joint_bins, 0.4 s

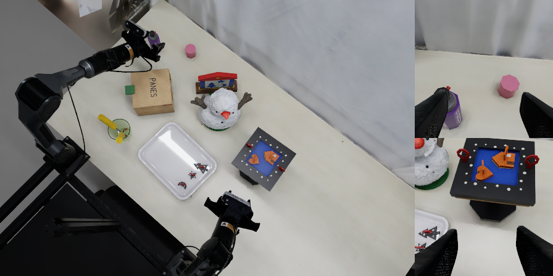R joints -4 57 -42 22 40 -31, 279 -269 251, 68 19 -71, 26 -97 0, 55. L joints 2 106 -64 46 -4 -49, 513 326 179, 83 2 -55, 5 -100 4, 70. Camera 170 -243 1273, 18 16 -97, 67 -74 0

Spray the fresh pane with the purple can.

128 128 128 128 128 128 141 161 129 148 143 86 147 179
